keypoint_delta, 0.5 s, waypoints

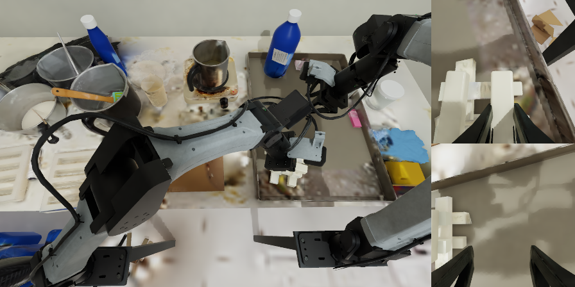R 272 450 342, -41 91 11, 28 1 96, 58. L 213 507 172, 60 78 -19, -28 -2 -96, 22. Camera 599, 0 91 42, 100 0 0

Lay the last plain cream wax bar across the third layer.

R499500499500500498503499506 L501498499507500525495498484
